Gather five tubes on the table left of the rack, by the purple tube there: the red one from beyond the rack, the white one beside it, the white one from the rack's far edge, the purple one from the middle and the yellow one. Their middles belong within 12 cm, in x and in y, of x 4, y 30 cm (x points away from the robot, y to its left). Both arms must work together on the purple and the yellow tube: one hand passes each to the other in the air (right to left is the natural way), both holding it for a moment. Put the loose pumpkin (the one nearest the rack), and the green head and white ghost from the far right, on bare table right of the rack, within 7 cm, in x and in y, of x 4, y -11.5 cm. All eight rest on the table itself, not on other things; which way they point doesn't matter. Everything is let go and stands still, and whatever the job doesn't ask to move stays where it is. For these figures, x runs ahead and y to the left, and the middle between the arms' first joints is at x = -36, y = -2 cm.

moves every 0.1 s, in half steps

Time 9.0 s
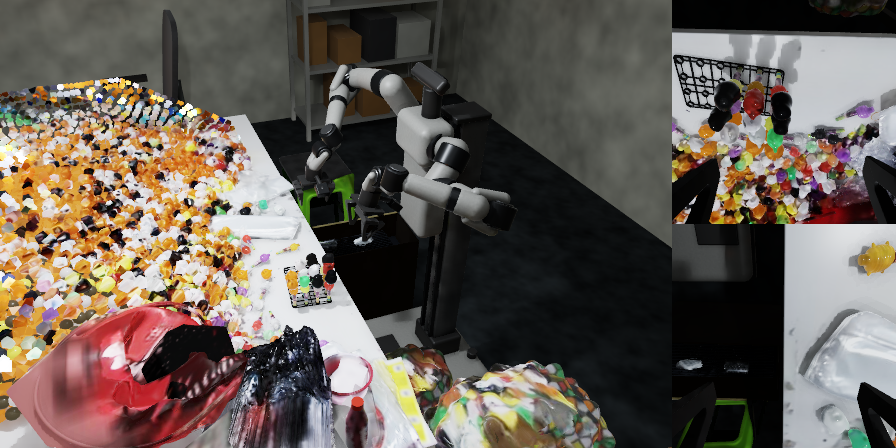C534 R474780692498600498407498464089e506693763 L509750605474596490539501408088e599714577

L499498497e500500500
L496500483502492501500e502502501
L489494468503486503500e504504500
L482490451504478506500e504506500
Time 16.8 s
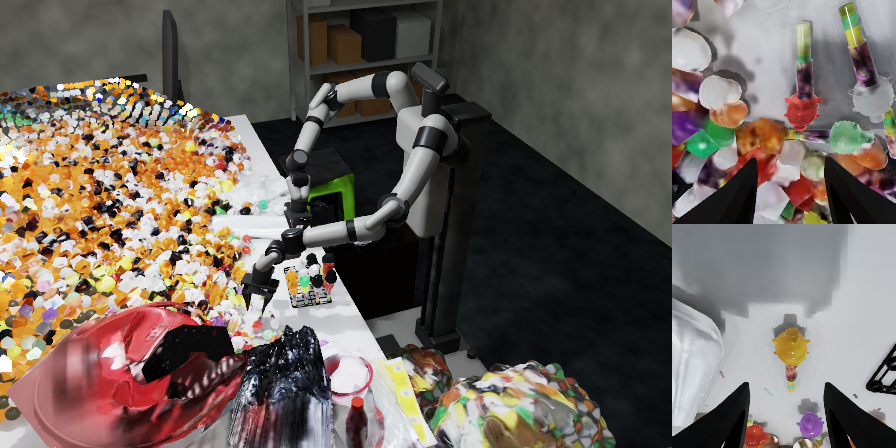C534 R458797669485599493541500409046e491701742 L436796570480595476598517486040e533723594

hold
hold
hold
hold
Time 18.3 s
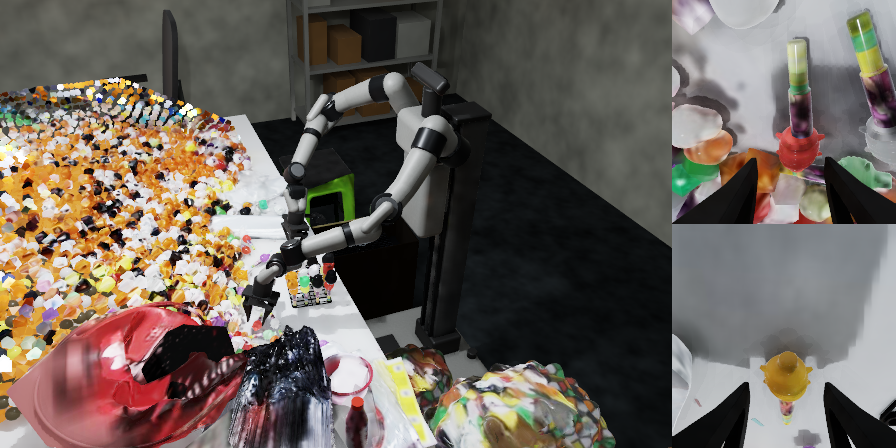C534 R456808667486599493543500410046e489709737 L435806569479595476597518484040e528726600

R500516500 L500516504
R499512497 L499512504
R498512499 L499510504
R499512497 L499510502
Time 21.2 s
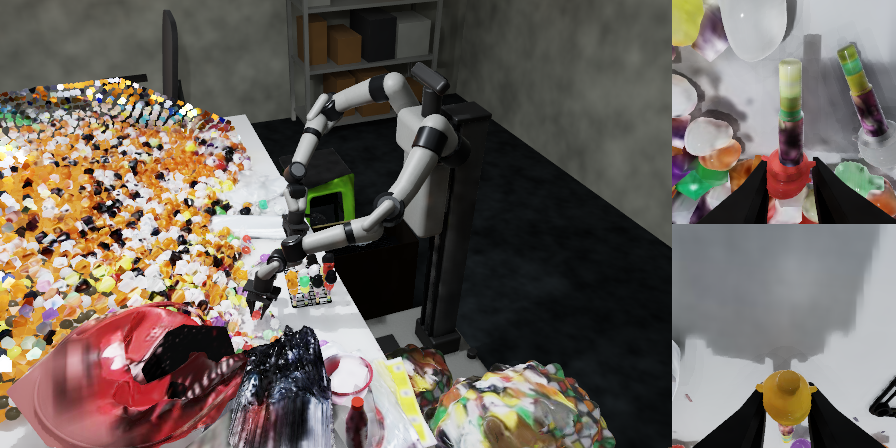C534 R456806665486598489543496410025e489708738 L436801572478595479597518482026e532723596

R503450499487500495490 L538412456494510498490
R501458492483500494490 L553440456493518495490
R505466491483500494490 L562458461495520492490
R509468488483500494490 L566470461495522492490
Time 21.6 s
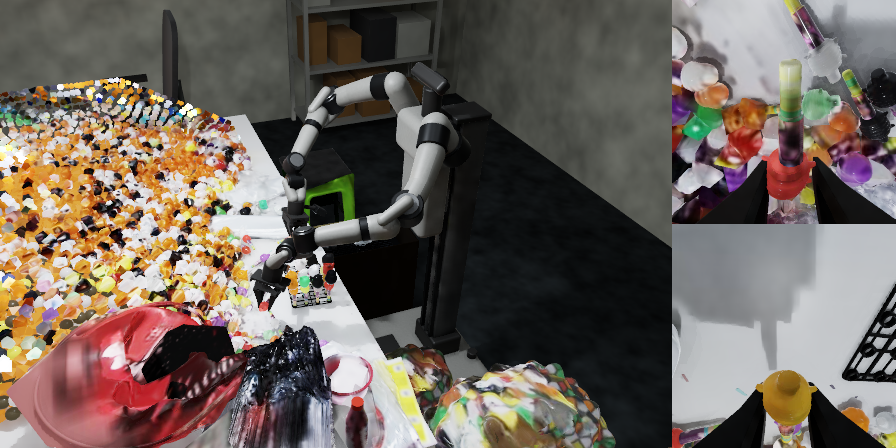C534 R457798663491597478543484411025e490704742 L445789565477595479594516470026e543716585

R510468485483500494490 L566474461496524494490
R506468483483500494490 L565474458496522494490
R509470482483498494490 L568484461496522494490
R511472481483498494490 L570490468497524497490
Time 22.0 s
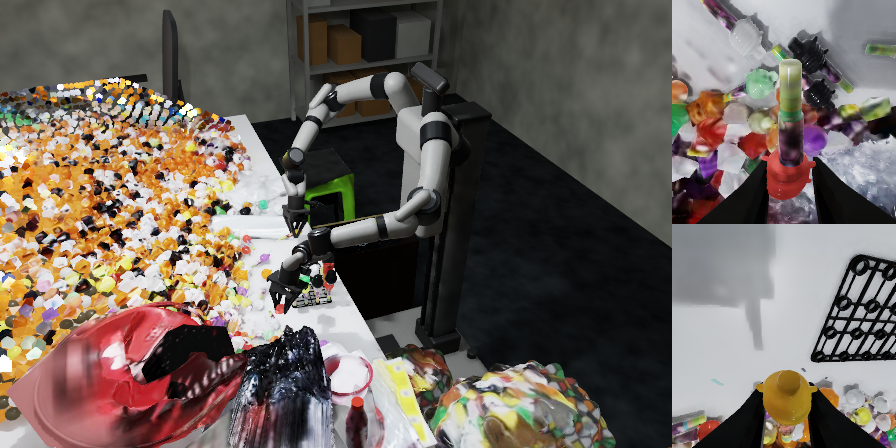C534 R459793660494594467543473414025e491703744 L456785559477595480589512456026e551710580

R515474478481500493490 L573494472498524495490
R515476478481500493490 L575500471496524494490
R515478478484500492490 L574504472496524494490
R514478475483502494490 L575508477498524495490
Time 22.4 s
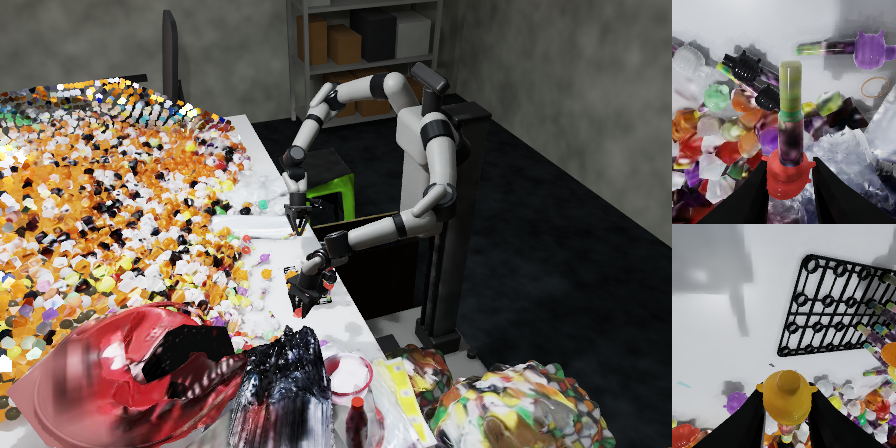C534 R462788654500589455542459419025e492703745 L471784553475595482579509439026e562704576

R512478473481500493490 L574514479498522495490
R514480475481500493490 L578522485498524495490
R513482477483500494490 L579526489498524493490
R514480475483502494490 L579528489496524492490
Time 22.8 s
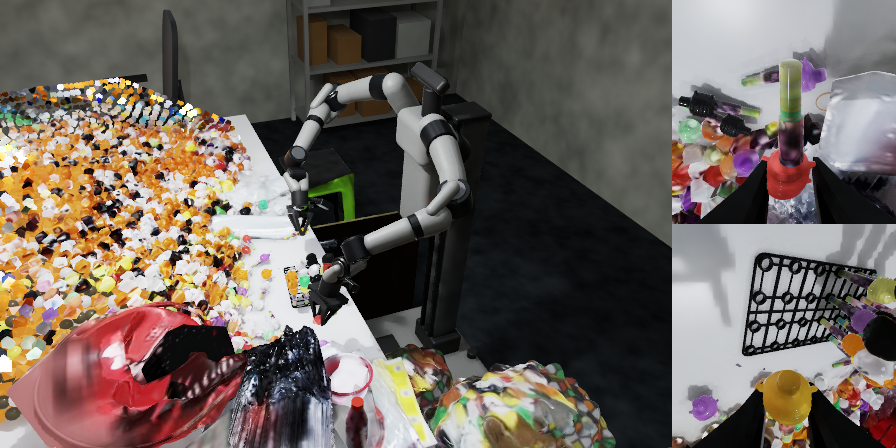C534 R465784650504583445541448424025e492704746 L483787550475595484569506428026e569701574

R512478473481502493490 L574530489496524494490
R514478475481500493490 L576532492498524493490
R514480475481500493490 L571544493500522494490
R512480474483500494490 L565550492500520496490
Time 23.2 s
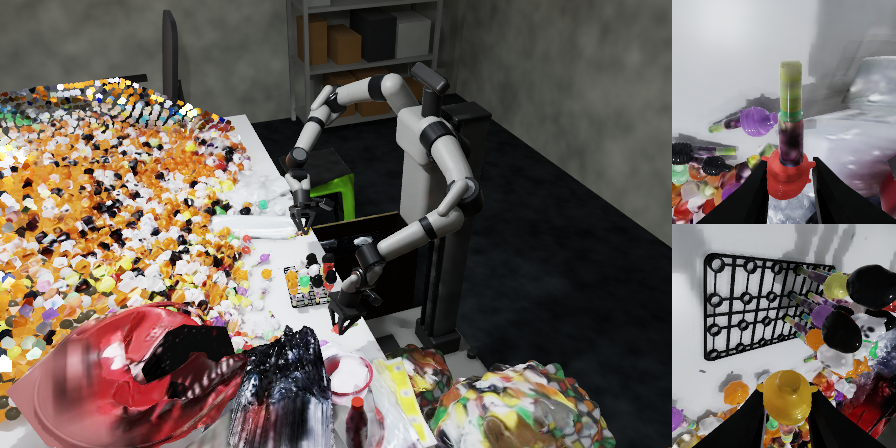C534 R468780644508574434537436433025e493706747 L497794547475596486554502416026e576699574

R511482476483500494490 L558552498498518493490
R507486481489502496490 L538534501500512496490
R508486484493502497490 L515530501
R509484482493500497490 L506532500
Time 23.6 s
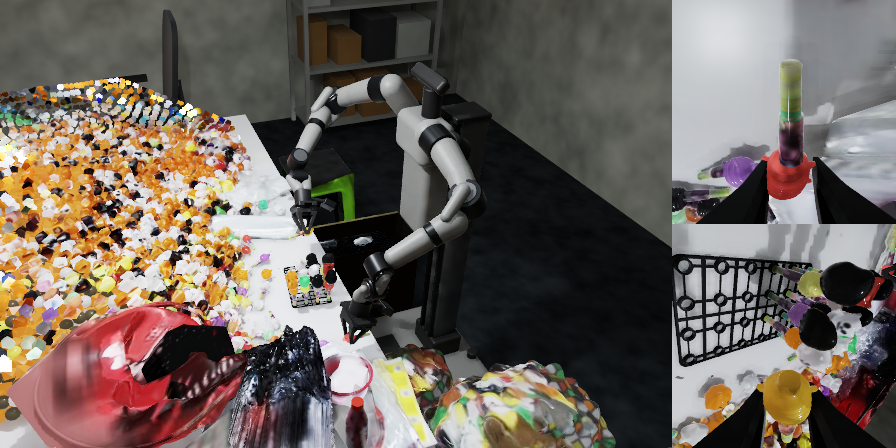C534 R470778641510570429535431437025e493707747 L504800547476596488547500412026e577701573

R510486480493500497490 L506534500
R507488481494500498490 L506532502
R509486482494500498490 L500524504500502500490
R507486486494500498490 L500518504
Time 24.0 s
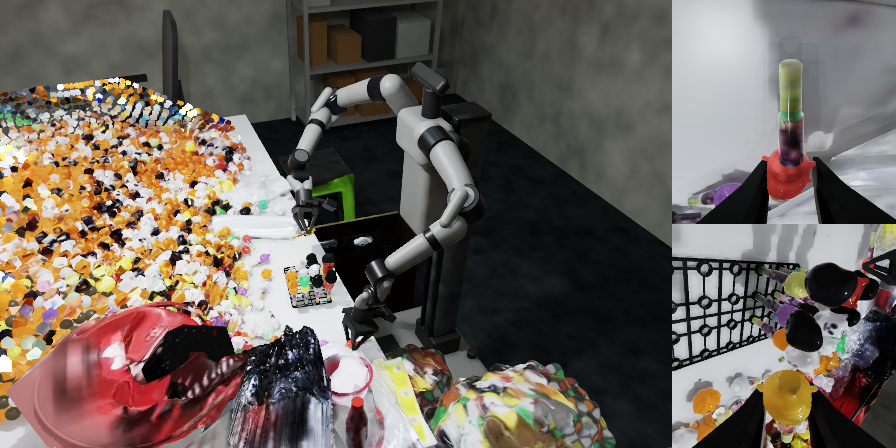C534 R471776638511567427534428439025e492708747 L505806547477596487547500412026e577704573

R505490487 L501516503
R504492489496500499490 L502514501
R502490488 L499514502
R504490489496500499490 L499512502
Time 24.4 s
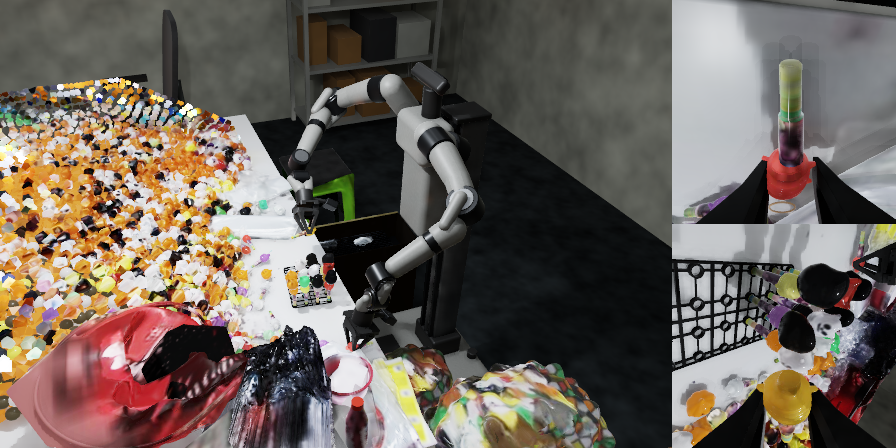C534 R472775638512566426534427440025e492708746 L506809547477596487547499412026e576706573

R504490489494500498490 L499512502
R504492489 L499508502
R501494492 L497506501
R501494492 L498504499
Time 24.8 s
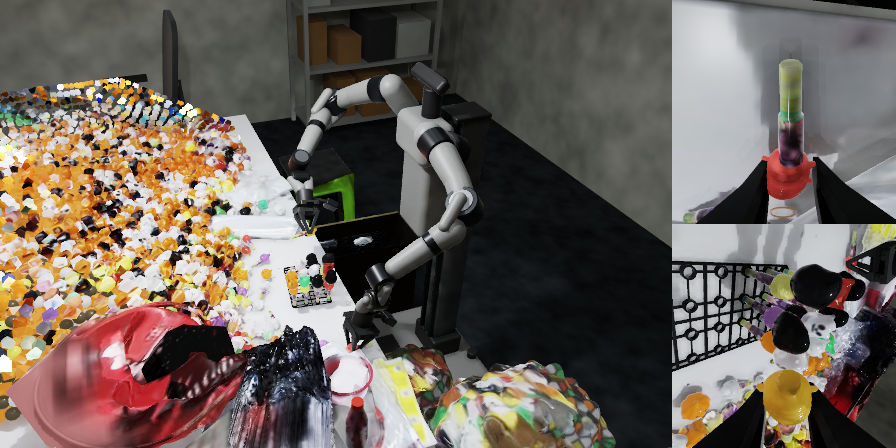C534 R472775637512565425533426442025e492708746 L506810547477596487546500411026e576706574

R500494494
R500494494
R500496496
R501498496
hold
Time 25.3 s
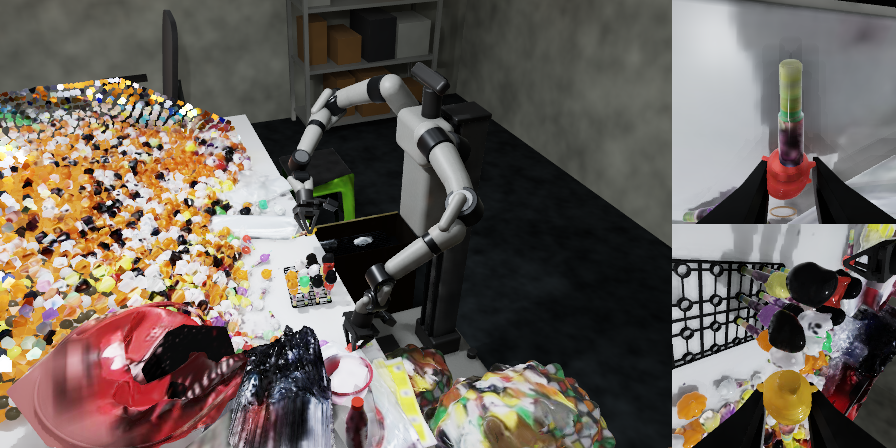C534 R472774636512564424533426442025e492708746 L506810547476596487546500411026e576706574

L502504501
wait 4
L500502500500500500516
L500502500500500500516
L502502501501500498514
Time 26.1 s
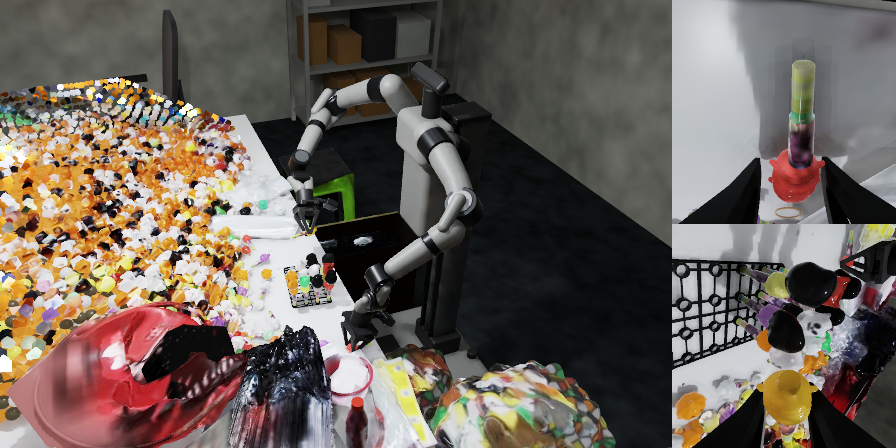C534 R473774636512564424533425442025e492708746 L505810548476596488546501411037e576707574

L504500495499500497505
L505498493
L505498493
L504498495
L503476499
L500452500
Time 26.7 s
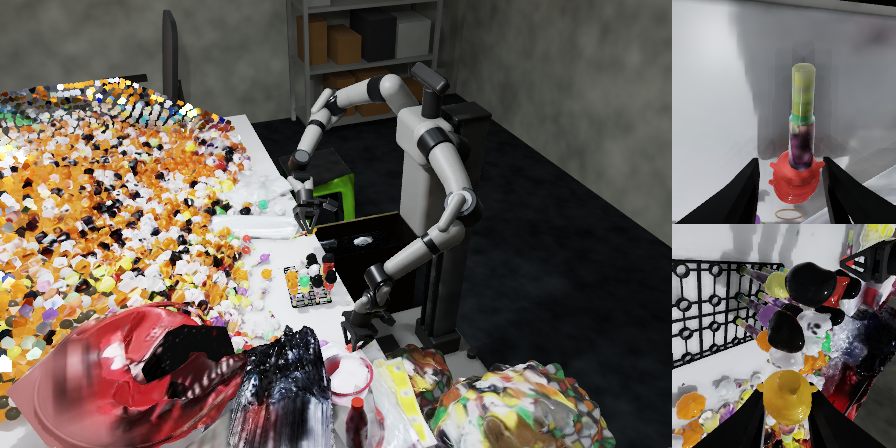C534 R473774636512564424533425442025e492709746 L505809548477597489546501411038e576706574

L494422511
L481408527
L469416559509502504500
L464428574518504503500
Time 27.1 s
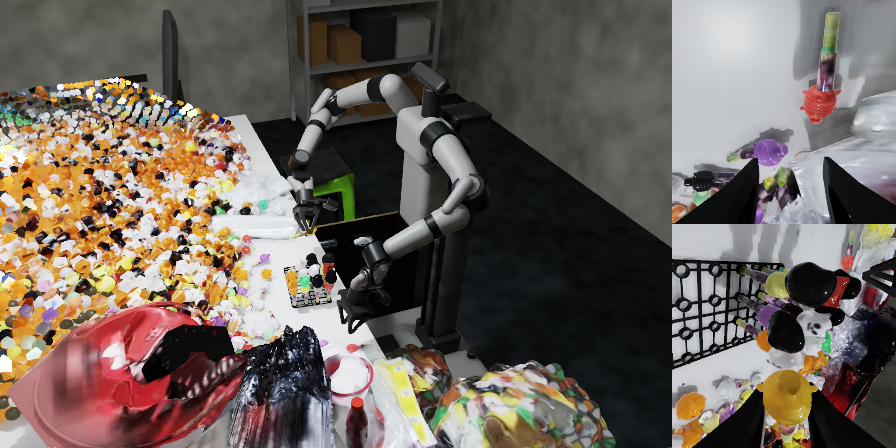C534 R473774636512564424533425442025e492709746 L501793554476597492546504411039e579697574

L465448577523504502500
L464462572525504503500
L466468568525504503500
L460468573524504505500
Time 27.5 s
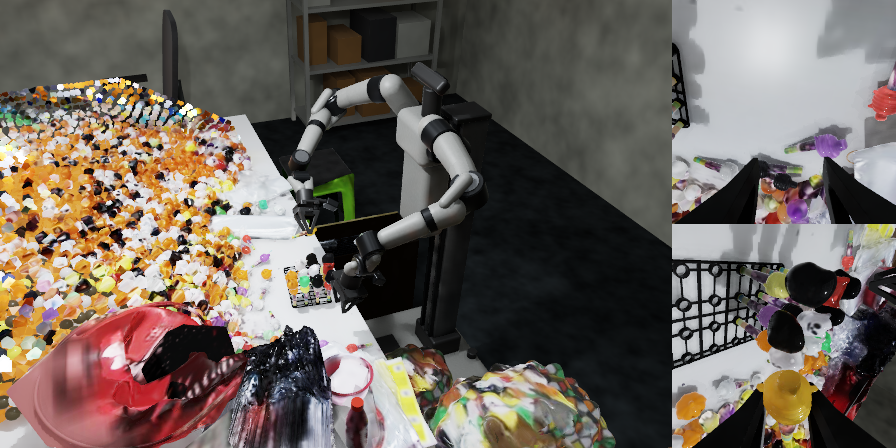C534 R473774636512564424533425442025e492709746 L497786567476597508545519413039e577695574

L458464572523504507500
L459464568523506507500
L461466569524506505500
L460466573526504505500
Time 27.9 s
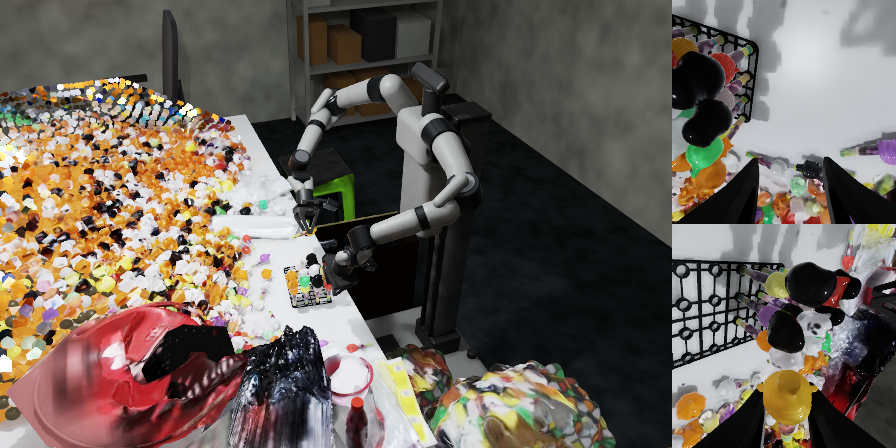C534 R473774636512564424533425442025e492709746 L490780580473593524542534416039e574696574

L461466571524504505500
L463466570524504505500
L463468571524504505500
L463470570524504505500
